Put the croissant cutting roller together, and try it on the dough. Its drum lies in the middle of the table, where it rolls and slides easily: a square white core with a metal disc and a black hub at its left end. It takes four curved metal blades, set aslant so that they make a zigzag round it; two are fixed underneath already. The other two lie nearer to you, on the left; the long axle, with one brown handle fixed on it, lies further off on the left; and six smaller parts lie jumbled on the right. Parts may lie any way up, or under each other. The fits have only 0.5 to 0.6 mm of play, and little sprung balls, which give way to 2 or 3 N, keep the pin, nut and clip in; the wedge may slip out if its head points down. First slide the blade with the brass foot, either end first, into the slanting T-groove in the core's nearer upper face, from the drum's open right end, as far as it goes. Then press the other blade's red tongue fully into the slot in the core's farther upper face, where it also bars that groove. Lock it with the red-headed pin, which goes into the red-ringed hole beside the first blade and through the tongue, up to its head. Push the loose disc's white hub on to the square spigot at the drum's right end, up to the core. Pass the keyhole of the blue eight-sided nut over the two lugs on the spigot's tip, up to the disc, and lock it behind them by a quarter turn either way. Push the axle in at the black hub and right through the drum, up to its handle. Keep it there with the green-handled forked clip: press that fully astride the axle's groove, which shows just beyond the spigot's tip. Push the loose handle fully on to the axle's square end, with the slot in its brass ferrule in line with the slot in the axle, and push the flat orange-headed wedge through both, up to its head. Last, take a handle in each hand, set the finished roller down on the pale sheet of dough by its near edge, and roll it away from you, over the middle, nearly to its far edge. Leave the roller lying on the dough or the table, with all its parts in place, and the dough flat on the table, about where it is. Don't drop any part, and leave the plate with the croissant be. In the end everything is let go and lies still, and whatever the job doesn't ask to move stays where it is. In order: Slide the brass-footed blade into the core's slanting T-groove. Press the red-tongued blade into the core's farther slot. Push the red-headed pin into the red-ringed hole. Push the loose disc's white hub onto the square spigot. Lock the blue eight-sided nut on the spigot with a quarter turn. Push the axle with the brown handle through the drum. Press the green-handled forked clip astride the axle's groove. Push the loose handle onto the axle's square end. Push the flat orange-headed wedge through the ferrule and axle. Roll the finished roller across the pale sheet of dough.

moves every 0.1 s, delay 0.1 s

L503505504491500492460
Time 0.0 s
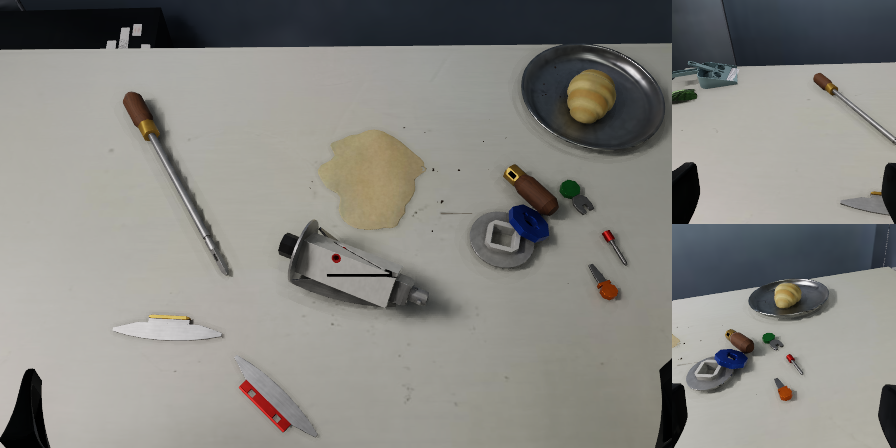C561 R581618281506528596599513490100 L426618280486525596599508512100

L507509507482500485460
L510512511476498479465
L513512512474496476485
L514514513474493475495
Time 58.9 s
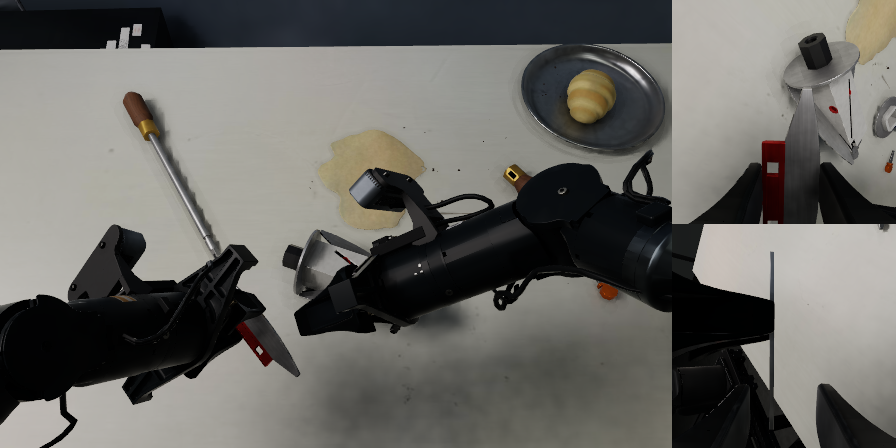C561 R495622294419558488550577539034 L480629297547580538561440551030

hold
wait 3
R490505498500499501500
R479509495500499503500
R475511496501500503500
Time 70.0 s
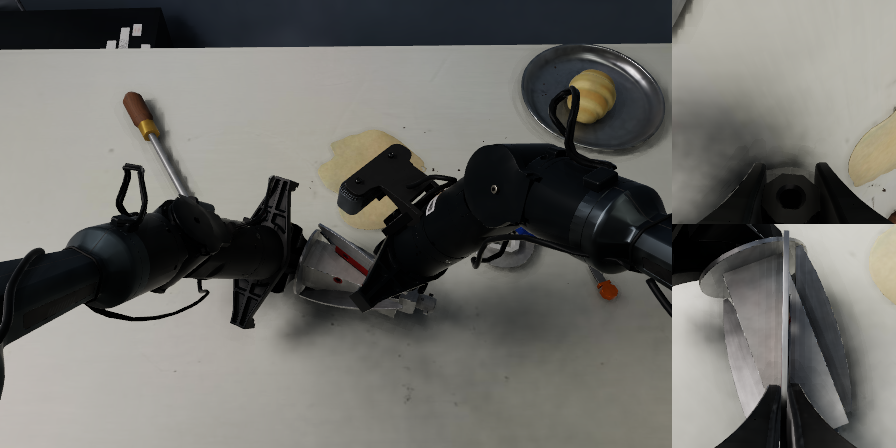C561 R512640314463592512567518572002 L491654326542583536530450581026

hold
R500502500501500499499
R500504500
R500505500
R500505500
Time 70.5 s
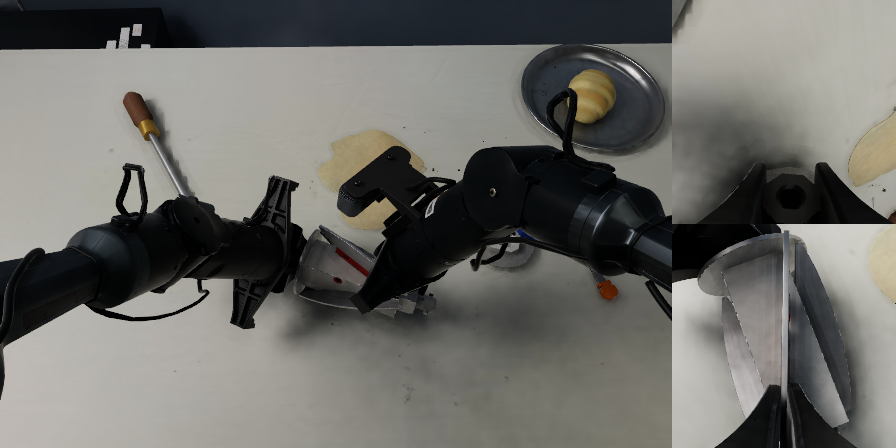C561 R512641314463592512567517572002 L491654326542583536530450581026

R500506499
R499507499
R499509499
R499512499
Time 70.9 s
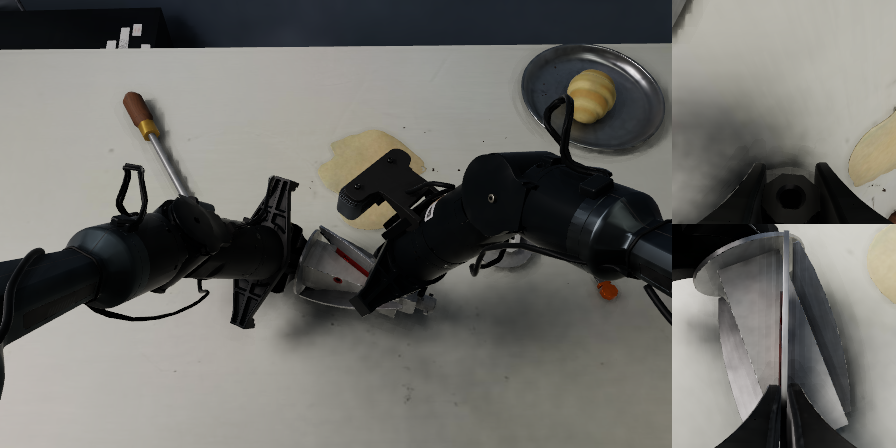C561 R512641314464592514568516572002 L491654326542583536530450581026

R499511499
R499509499
R499508499
R499507499
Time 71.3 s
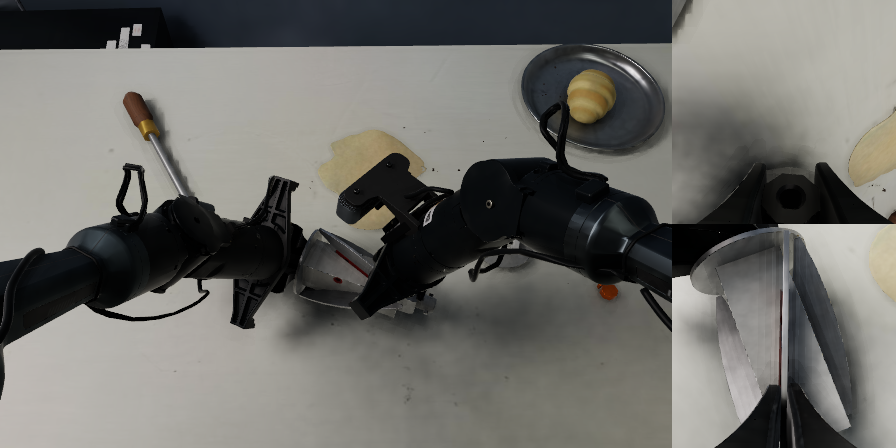C561 R512643313464592514568516572002 L491654326542583536530450581026

R499507499
R499507499
R499505500
R500504500
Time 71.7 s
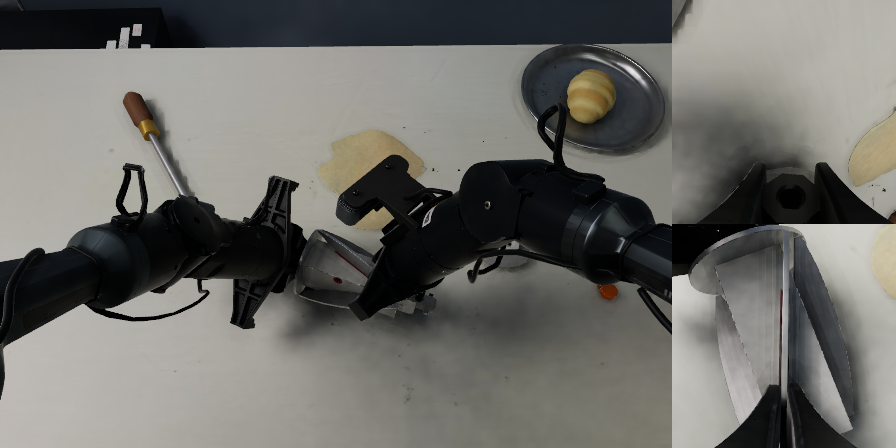C561 R512643313464592514567516572002 L491654326542583536530450581026

R500504500
R500504500
R500503500
R500503500
R500503500
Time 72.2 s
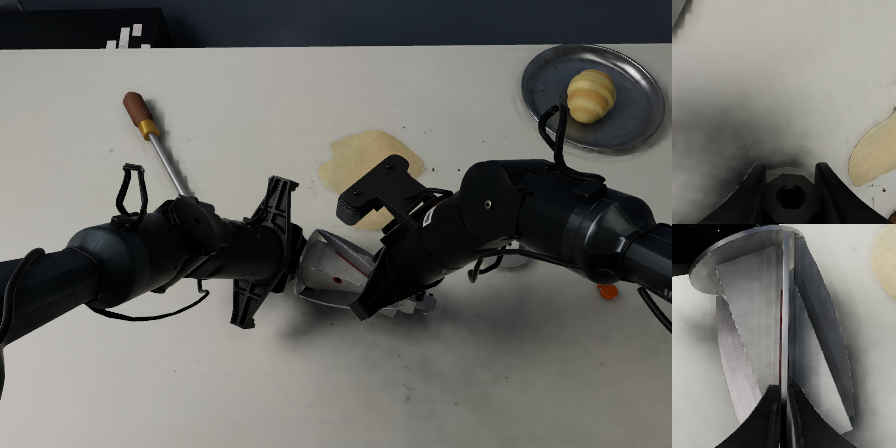C561 R512643313463592514567516572002 L491654326542583536530450581026

R500503500
R500503499
R500503499
R500503500
R500503500
R500501499
R500499499
R500500499500500499515
R500500499500500499515
R500499500500500499510
R500497500
R501497500
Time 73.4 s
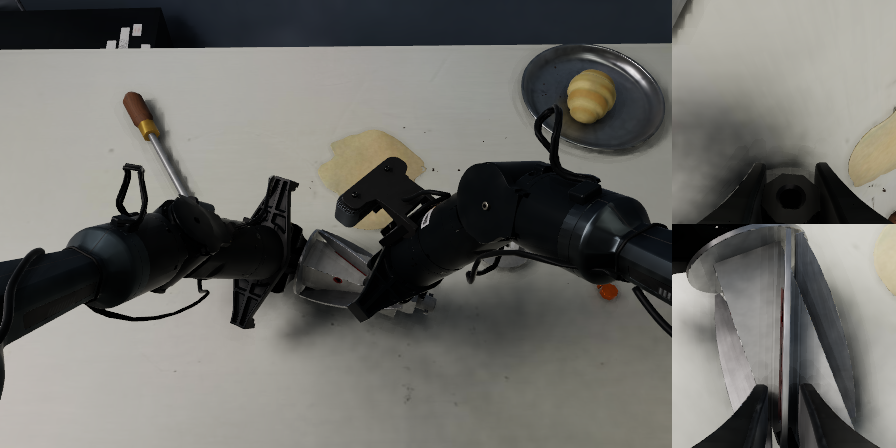C561 R512644313464592513567516572015 L491654326542583536530450581026

R500497500
R500497500
R500497500
R500497500
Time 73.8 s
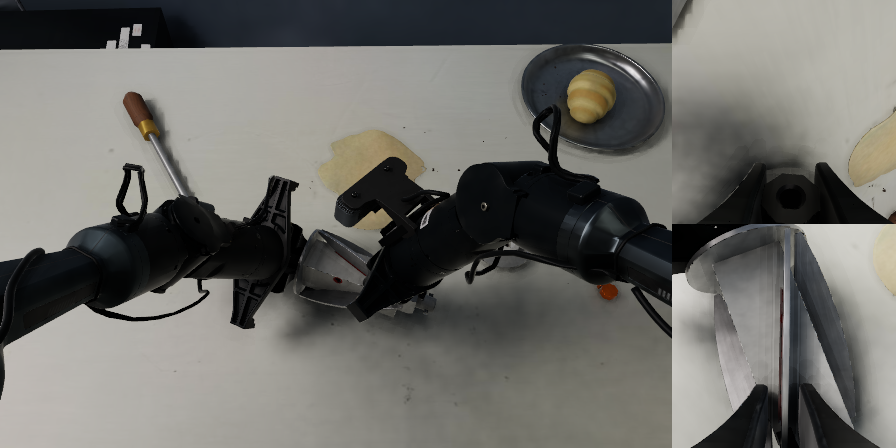C561 R512644313464592513568516572016 L491654326542583536530450581026

R500497500
R500497500
R500497501
R500497501
R500498501
R500498501
